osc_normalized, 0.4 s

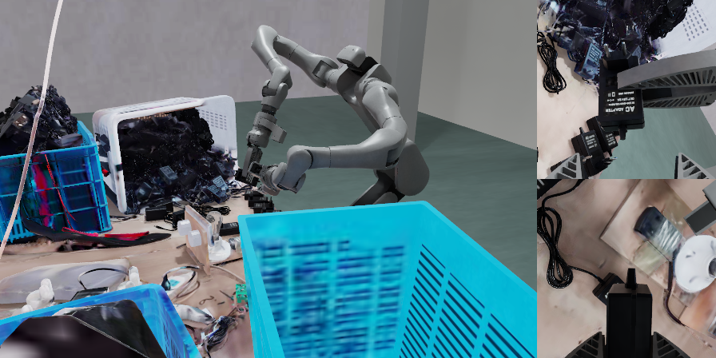R 447 2 220, 42 21 -89, 64 62 45, 33. L 420 120 232, -11 -93 -36, -52 -25 82, 67. Camera 976 1688 843, -32 -88 -34, -94 34 0

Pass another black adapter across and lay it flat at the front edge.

[-0.058, 0.079, 0.040, 0.001, -0.054, 0.069, 1.00, 0.008, -0.009, 0.013, 0.006, 0.048, 0.011, -0.18]
